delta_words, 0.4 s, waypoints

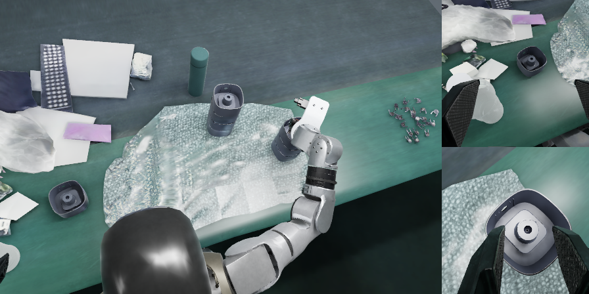R 321 704 417, 27 74 62, 92 -1 -39, 39. L -323 594 58, 2 58 81, 100 -1 -3, 82. Camera 865, 13 89 43, 99 -14 0

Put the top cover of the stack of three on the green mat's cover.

R right 8 down 41 away 10 tipaway 0 close 1 L right 0
